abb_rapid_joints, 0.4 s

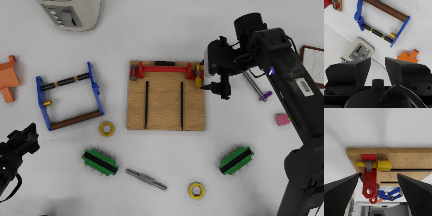R joints 13 126 107 -62 -32 -74, 430 -114 61, 1 56 -83, -100 1 -1, 69. L joints 9 40 42 -42 9 -33, 245 308 171, 77 -3 -64, -38 78 -50, 27. Camera 160 5 759, 24 0 -97, 2 -100 0
T_ROB_R: MoveAbsJ [12.6,125.7,107.1,-61.7,-32.3,-74.0], vmax, fine, tool0;
T_ROB_R: g_MoveTo 69.5;
T_ROB_L: MoveAbsJ [8.7,39.8,41.7,-42.1,9.1,-33.4], vmax, fine, tool0;
T_ROB_L: g_MoveTo 26.7;

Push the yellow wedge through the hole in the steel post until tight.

T_ROB_R: MoveAbsJ [12.7,126.3,106.6,-61.3,-33.2,-74.1], vmax, fine, tool0;
T_ROB_R: g_MoveTo 70.1;
T_ROB_L: g_MoveTo 27.8;
